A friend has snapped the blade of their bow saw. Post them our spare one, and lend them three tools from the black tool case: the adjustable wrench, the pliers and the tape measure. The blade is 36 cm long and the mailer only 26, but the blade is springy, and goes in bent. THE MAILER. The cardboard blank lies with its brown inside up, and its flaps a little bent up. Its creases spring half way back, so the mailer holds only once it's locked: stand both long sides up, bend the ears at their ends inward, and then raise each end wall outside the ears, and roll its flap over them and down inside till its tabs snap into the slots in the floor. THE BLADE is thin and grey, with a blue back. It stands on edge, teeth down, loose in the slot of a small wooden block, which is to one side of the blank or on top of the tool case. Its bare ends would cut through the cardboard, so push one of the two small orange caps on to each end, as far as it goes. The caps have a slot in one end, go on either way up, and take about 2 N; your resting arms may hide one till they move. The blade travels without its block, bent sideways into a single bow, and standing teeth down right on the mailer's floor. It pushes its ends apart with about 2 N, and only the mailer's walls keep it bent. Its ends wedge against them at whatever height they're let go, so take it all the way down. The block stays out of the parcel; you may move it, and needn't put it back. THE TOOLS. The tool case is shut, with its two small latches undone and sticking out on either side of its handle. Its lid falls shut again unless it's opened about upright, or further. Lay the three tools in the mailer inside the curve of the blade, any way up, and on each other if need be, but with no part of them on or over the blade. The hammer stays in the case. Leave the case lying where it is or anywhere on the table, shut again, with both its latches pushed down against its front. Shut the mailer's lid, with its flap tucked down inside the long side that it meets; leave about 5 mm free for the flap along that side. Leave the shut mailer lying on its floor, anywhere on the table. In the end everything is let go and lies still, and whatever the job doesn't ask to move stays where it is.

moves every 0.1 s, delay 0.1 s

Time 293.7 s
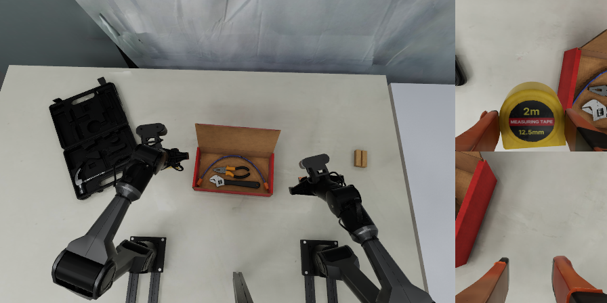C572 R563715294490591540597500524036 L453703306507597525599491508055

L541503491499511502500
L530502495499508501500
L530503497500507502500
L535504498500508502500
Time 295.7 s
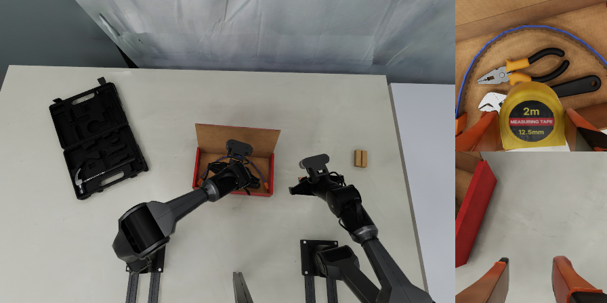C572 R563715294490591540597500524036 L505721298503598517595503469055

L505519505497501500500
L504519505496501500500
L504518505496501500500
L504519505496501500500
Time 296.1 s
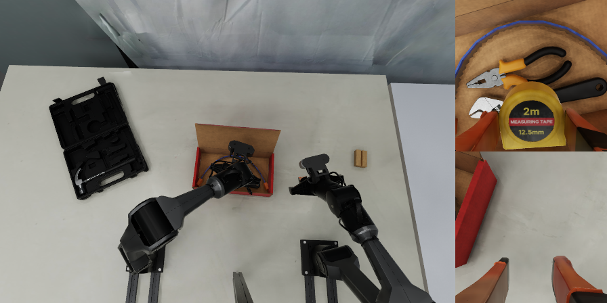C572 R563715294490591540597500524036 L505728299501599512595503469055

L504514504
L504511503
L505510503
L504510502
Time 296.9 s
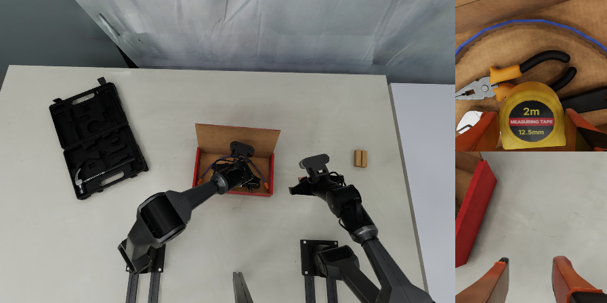C572 R563715294490591540597500524036 L506734300501599510595502468055

L500510500
L500507500499500500517
L500504500499499500517
L500503500500499500510
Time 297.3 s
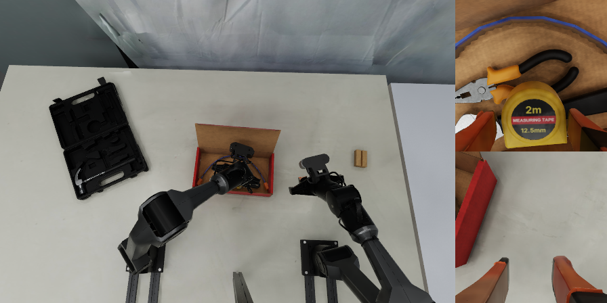C572 R563715294490591540597500524036 L506736300501599510595502468070

L500503500
L501503500
L501503500
L501502500
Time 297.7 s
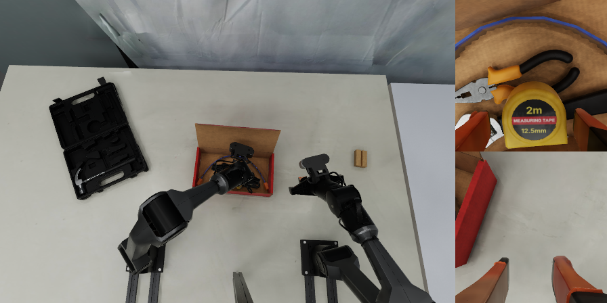C572 R563715294490591540597500524036 L506736300501599510595502468071

L501502500
L501502500
L501502500
L501502500
L501502500
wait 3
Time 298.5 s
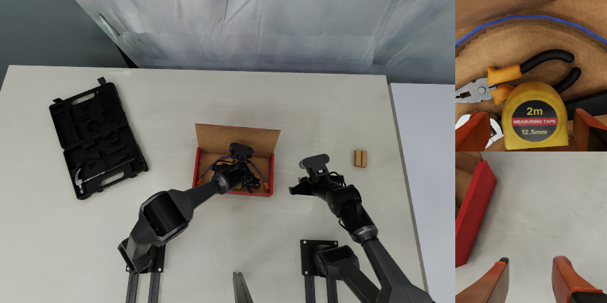C572 R563715294490591540597500524036 L506737300501600510595502469071

hold
L500485499504500498500
L499470498508499497500
L499472498507499498500
L498468492509498498500
L494466486510498498500
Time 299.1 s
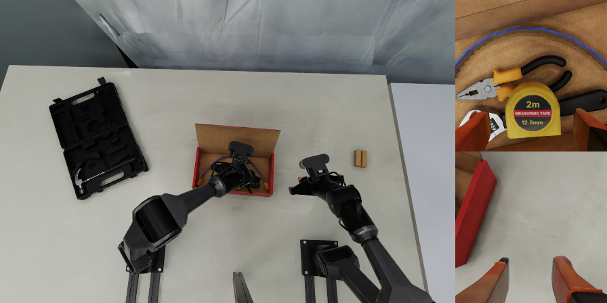C572 R563715294490591540597500524036 L507729300505598518596501471071

L494473488508498499500
L485480486504507501500
L474486483500516504500
L466488482499522505500
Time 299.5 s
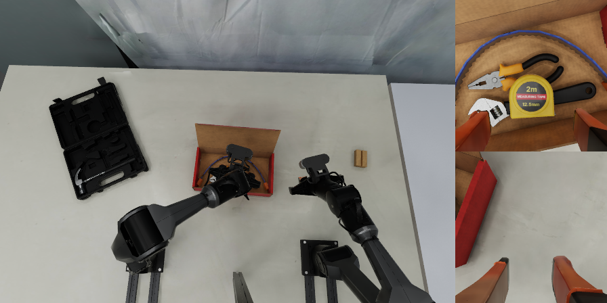C572 R563715294490591540597500524036 L505721297507597525595501469071

L464488483499525504500
L464489488500525503500
L464489492501525502500
L464488499503525502500
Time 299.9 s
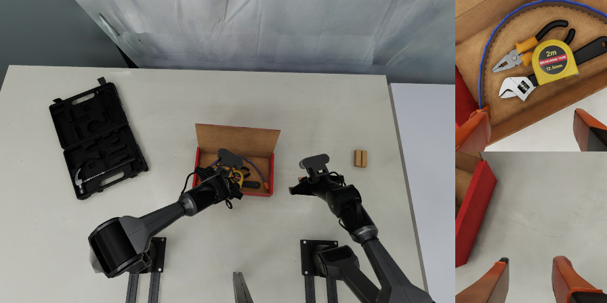C572 R563715294490591540597500524036 L491717292509597521581505442071

L463487504504525502500
L465486512506523503500
L466485518507522504500
L475489515506517503500
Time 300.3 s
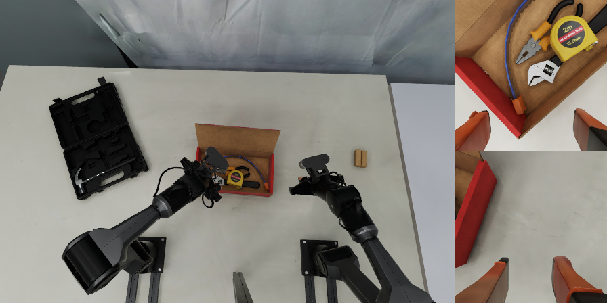C572 R563715294490591540597500524036 L480712295512596524564510424071

L478489519507515503500
L478488524508514503500
L479487525508513504500
L480486530509514505500
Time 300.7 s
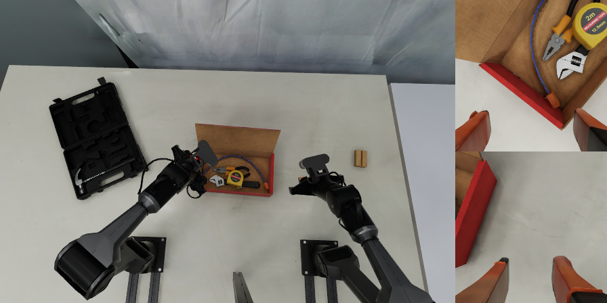C572 R563715294490591540597500524036 L472709303512595528550519415071

L482484534510514505500
L483485534509513505500
L484489535509514506500
L484491537509515507500
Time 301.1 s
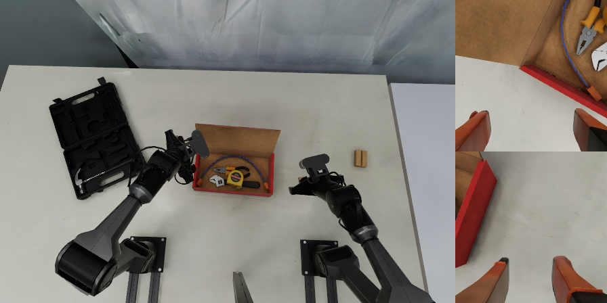C572 R563715294490591540597500524036 L465705314512593536536530411071

L488493532508513507500
L489494534508514508500
L489496538508516509500
L492497528506512507500
